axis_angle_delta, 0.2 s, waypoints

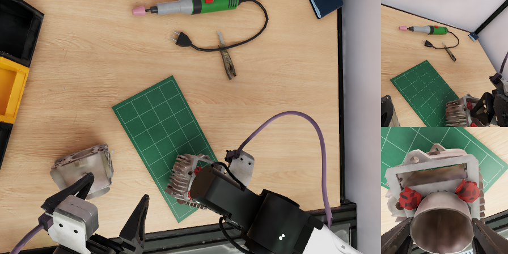R 175 -37 134, 2 -1 -100, -46 -89 0, 54. L 212 171 266, 75 -55 -37, -32 -78 54, 93. Camera 306 207 714, 0 -33 -94, -2 -94 33

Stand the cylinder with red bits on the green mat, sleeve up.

right position: -0.1 0.0 -1.2; rotation: 0.59 0.57 0.57 1.0; gripper: 4.4
left position: 0.0 0.0 0.0; rotation: -0.37 -0.79 -0.49 0.1
